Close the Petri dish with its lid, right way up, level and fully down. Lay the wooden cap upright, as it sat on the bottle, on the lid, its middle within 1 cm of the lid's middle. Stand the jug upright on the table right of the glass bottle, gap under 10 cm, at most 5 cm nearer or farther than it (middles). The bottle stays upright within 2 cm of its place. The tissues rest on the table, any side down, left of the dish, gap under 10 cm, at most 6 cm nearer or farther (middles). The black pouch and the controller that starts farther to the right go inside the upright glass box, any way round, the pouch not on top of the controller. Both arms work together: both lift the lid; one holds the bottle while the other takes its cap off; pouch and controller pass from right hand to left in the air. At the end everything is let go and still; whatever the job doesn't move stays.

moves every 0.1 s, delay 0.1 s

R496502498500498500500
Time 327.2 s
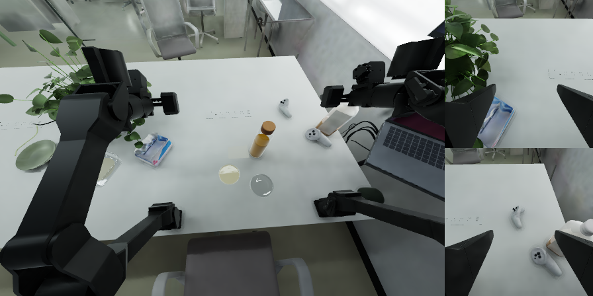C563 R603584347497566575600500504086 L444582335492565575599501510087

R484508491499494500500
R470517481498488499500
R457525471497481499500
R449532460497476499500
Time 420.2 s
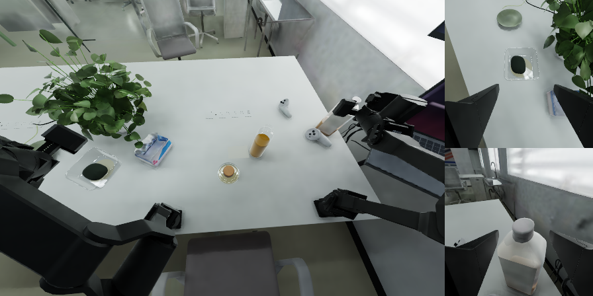C563 R643598355532527591594499467071 L391582280445579529542496590078

R505503514
R504503510
R502500504500500500460
R500500501500500500460
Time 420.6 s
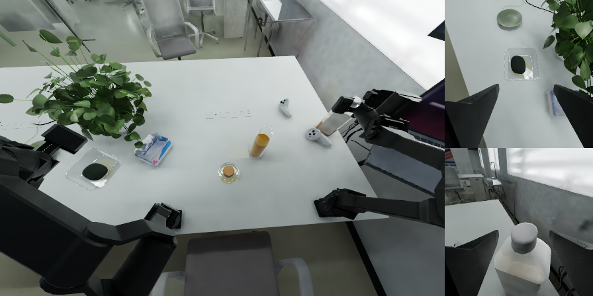C563 R644600359532527591594499467064 L390582280445579529542496590078

R500499501500500500460
R499499500500500500466
R500499500501500500470
R500500500500500500471
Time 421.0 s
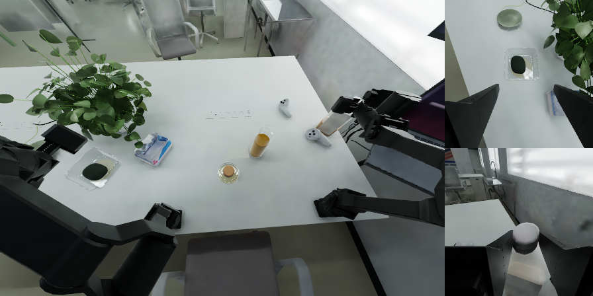C563 R644600359532527591594499467030 L390582280445579529542496590078

R500499500500500500471
R498486501
R497472502
R496462503
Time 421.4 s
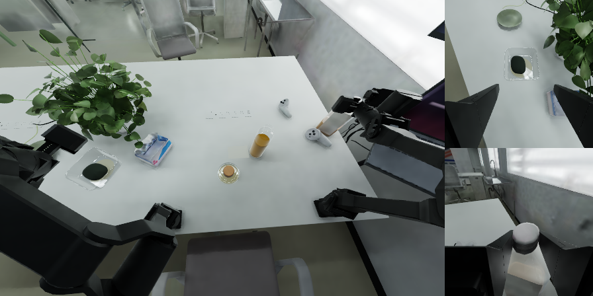C563 R644598360532529590594499467030 L390582280445579529542496590078

R496459503
R481461497501496500490
R466463492501492500490
R466470490501492500490
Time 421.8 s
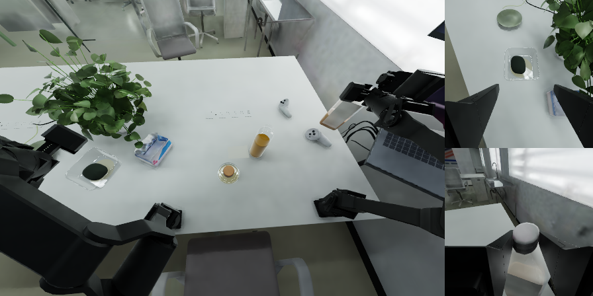C563 R639584360529529591595499470030 L390582280445579529542496590078

R474476491501494500490
R489487495
R496493498
R500496500
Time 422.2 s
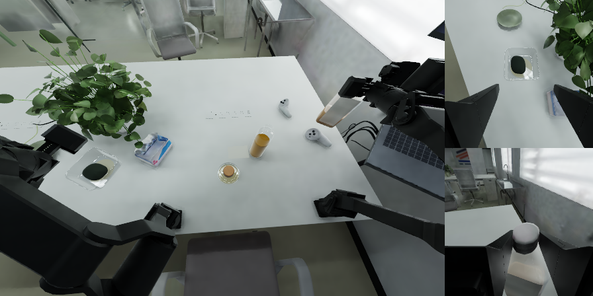C563 R630577358522529593597499477030 L390582280445579529542496590078

R500497500
R500496500
R500497500
R500497500
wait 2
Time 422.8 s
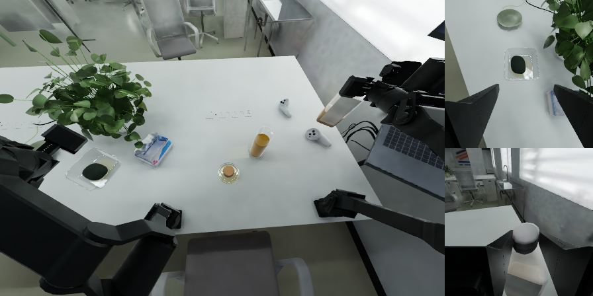C563 R630576358523528593597499477030 L390582280445579529542496590078

hold
hold
R492502498500497500490
R471507493500492500490
R444514485500484500490
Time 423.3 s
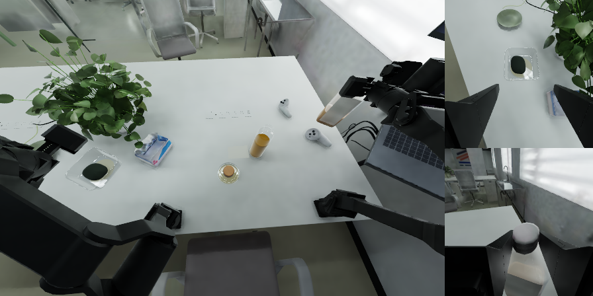C563 R628576357521528594598499479030 L390582280445579529542496590078

R425521476500477500490
R418525465500474500490
R417530457500472500490
R426532452500472500490
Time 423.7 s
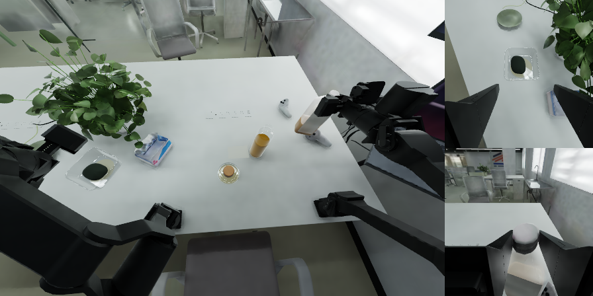C563 R598584346490527596599500511030 L390582280445579529542496590078

R441531454499476500490
R457525462500481499490
R474516476500488499490
R491507491500495500490
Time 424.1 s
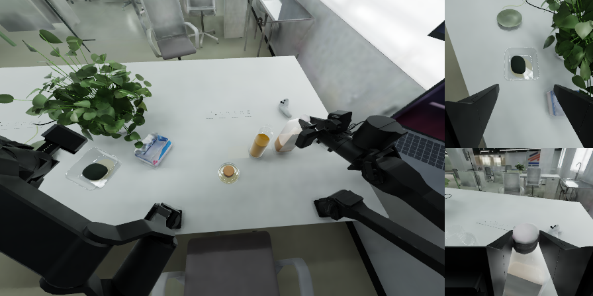C563 R576595329461528588591500541030 L390582280445579529542496590078

R498501498
hold
hold
hold
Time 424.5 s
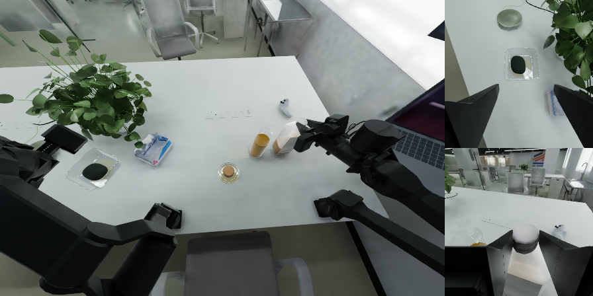C563 R574596328459527587590500543030 L390582280445579529542496590078

hold
R500502500
R500504500
R500505500
R500505500
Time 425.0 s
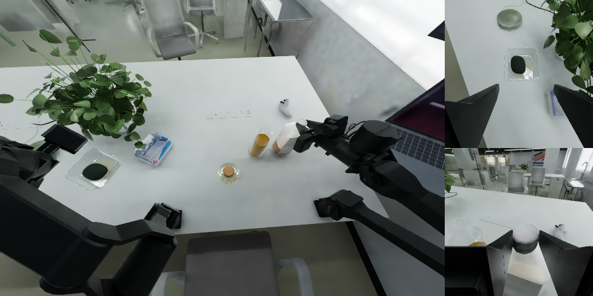C563 R574597328459528587590500543030 L390582280445579529542496590078

R500504500
R501504501
R500504500
R500504500
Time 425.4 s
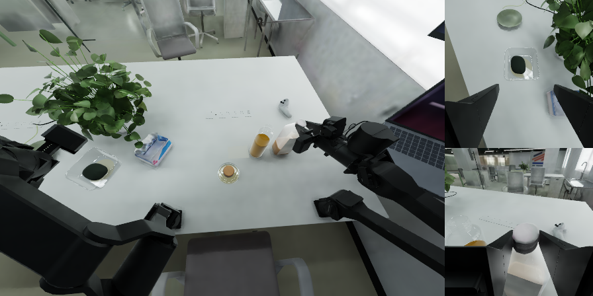C563 R575598328459527587591500543030 L390582280445579529542496590078

R499504500
R500504500
R500504500
R500505500
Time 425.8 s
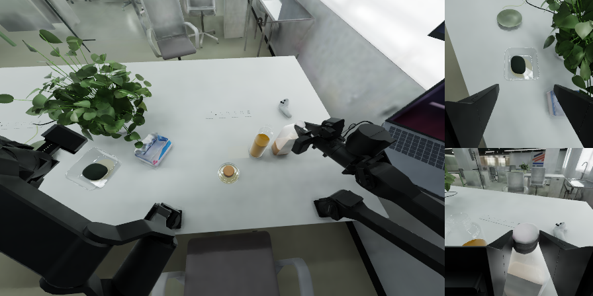C563 R574599328459527587590500543030 L390582280445579529542496590078

R500506500
R500507500
R500508500
R500500500500500500490
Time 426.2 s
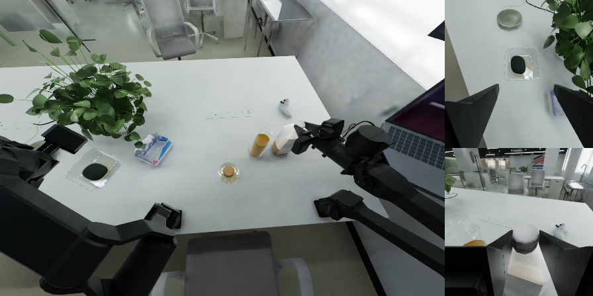C563 R574599328459525588590500543030 L390582280445579529542496590078

hold
hold
hold
hold
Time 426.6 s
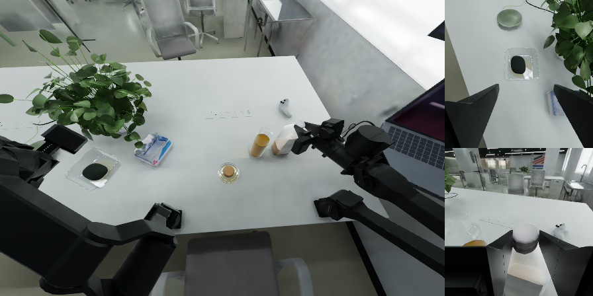C563 R574599328458525587590500543030 L390582280445579529542496590078

R500501500500500500540
R500501500500500500540
R500501500500500500540
R500501500500500500522
hold
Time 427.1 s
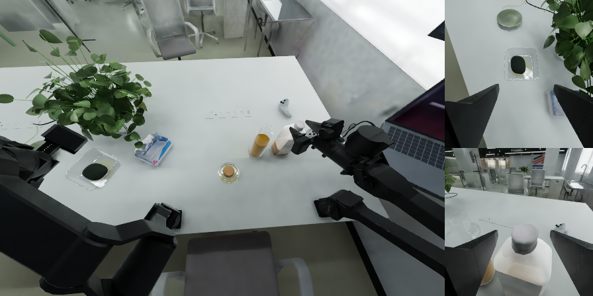C563 R574600328459525587590500543074 L390582280445579529542496590078

hold
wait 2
R506484486
R513467472499500499500
R517457466
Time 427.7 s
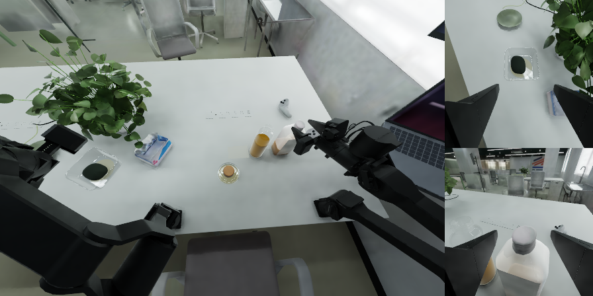C563 R576595325459525587590500543075 L390582280445579529542496590078

R517457466499500499500
R518467484496502493488
R519476502493505487488
R516484509493505487500
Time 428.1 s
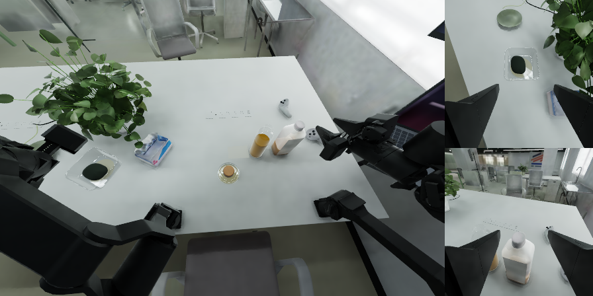C563 R583580315462530588591496541062 L390582280445579529542496590078

R512489507494503490506
R507494503497502495500
R502497501
hold
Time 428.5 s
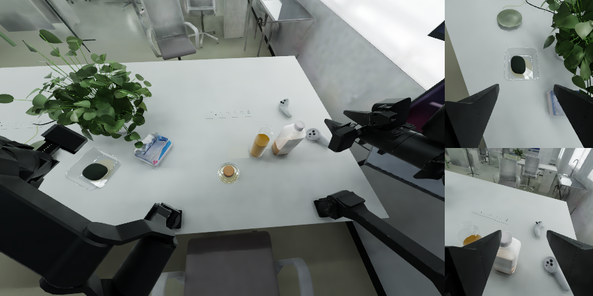C563 R587576317470540586592488538063 L390582280445579529542496590078

hold
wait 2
R501502502499500499500
R505507509497501495500
R510517518493501490500
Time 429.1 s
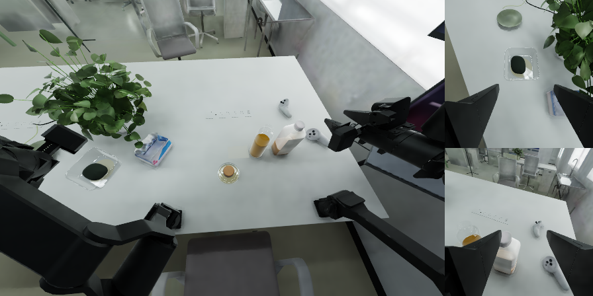C563 R588576318471541586592487537063 L390582280445579529542496590078

R515525525488501486500
R522533529484501483500
R528540530481500482500
R535547530478499483500
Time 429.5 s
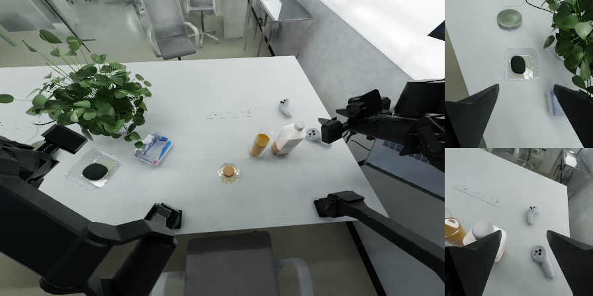C563 R594589329483562576589476540063 L390582280445579529542496590078

R541551526476498486500
R545554521475497489500
R547556514475496493500
R546555507477495496500
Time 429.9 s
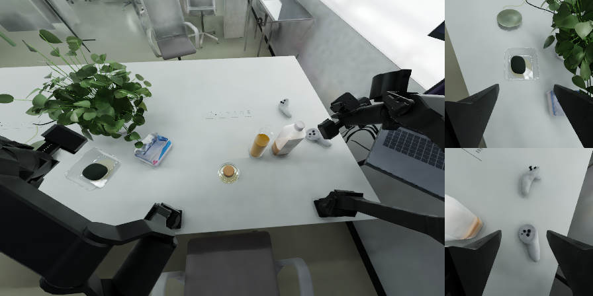C563 R611610338494586550583476551063 L390582280445579529542496590078

R543551501479495500500
R537546496481495502500
R530538494485495504500
R521529493489496504500
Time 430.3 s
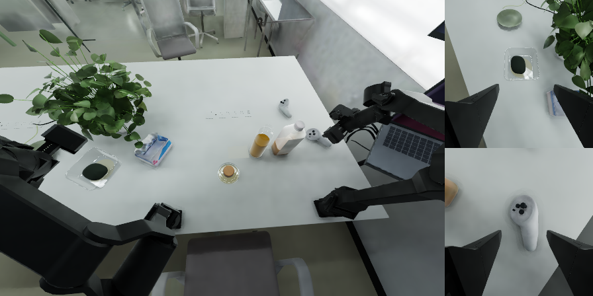C563 R627630338490597523579493561063 L390582280445579529542496590078

R512517495494498503500
R505506498
hold
hold
